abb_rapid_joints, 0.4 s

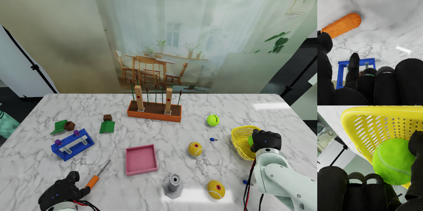R joints -84 -34 46 -85 -55 49 1, 451 -469 51, 35 -20 -91, -79 45 -41, 52, tips -10 -109 204, -6 -174 194, -10 -130 105, 7 -131 92, 23 -123 99. L joints 132 -96 -86 -122 96 37 -18, 274 270 59, 31 -16 -94, 47 88 0, 45, tips -34 116 208, -38 177 193, -21 130 100, -12 126 85, 11 123 92. Camera 170 -11 611, 68 0 -74, 0 -100 0
T_ROB_R: MoveAbsJ [-84.5,-33.6,46.0,-84.8,-55.1,48.6,1.0], vmax, fine, tool0;
T_ROB_R: g_MoveTo 51.5;
T_ROB_R: Set_thumb [-10.0,-108.6,203.6];
T_ROB_R: Set_index [-5.6,-173.9,193.9];
T_ROB_R: Set_middle [-9.5,-130.2,105.4];
T_ROB_R: Set_ring [6.8,-130.9,92.2];
T_ROB_R: Set_little [23.3,-123.1,99.0];
T_ROB_L: MoveAbsJ [132.3,-95.5,-86.0,-122.2,96.2,37.4,-18.4], vmax, fine, tool0;
T_ROB_L: g_MoveTo 45.0;
T_ROB_L: Set_thumb [-34.1,116.1,207.9];
T_ROB_L: Set_index [-37.9,177.3,192.7];
T_ROB_L: Set_middle [-20.7,129.6,100.0];
T_ROB_L: Set_ring [-11.7,125.7,85.5];
T_ROB_L: Set_little [10.8,122.7,91.9];

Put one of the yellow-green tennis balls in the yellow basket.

T_ROB_R: MoveAbsJ [-86.4,-37.5,49.8,-81.4,-58.5,46.4,0.3], vmax, fine, tool0;
T_ROB_R: g_MoveTo 6.0;
T_ROB_L: g_MoveTo 47.7;
T_ROB_L: Set_thumb [-33.7,116.4,207.9];
T_ROB_L: Set_index [-37.7,177.0,192.6];
